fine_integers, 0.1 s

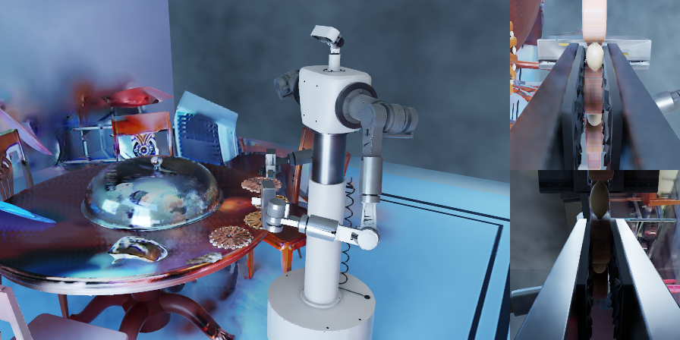R 243 -61 157, 37 93 0, 0 0 -100, 6. L 319 58 158, -26 -97 -1, 0 -1 100, 6. Camera 948 1676 882, -32 -88 -34, -94 34 0
24285,-6150,15725,-15489,2974,-3043,576,31869,5779,15763,15670,-2063,-1998,560

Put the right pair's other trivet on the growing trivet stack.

24255,-6330,15712,-15489,2974,-3043,4695,31868,5779,15756,15672,-2065,-1998,0
